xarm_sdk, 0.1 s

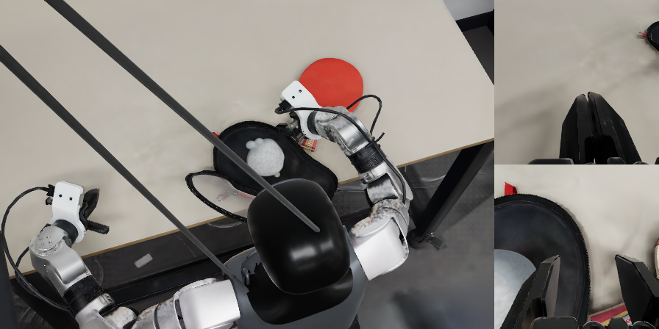R 378 -143 70, 62 33 -71, 46 -89 -1, 41. L 331 271 106, 71 -55 -43, -60 -80 2, 0. Camera -238 158 1187, 44 -15 -89, -33 -94 0
right.set_servo_cartesian([378.3, -143.1, 70.0, -179.2, -44.6, 27.1])
right.set_gripper_position(428)
left.set_servo_cartesian([331.2, 270.6, 105.8, 177.2, -64.3, -34.5])
left.set_gripper_position(0)

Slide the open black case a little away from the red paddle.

right.set_servo_cartesian([375.7, -143.1, 44.0, -179.6, -44.2, 27.3])
right.set_gripper_position(369)
left.set_servo_cartesian([331.1, 270.7, 105.8, 177.2, -64.3, -34.5])
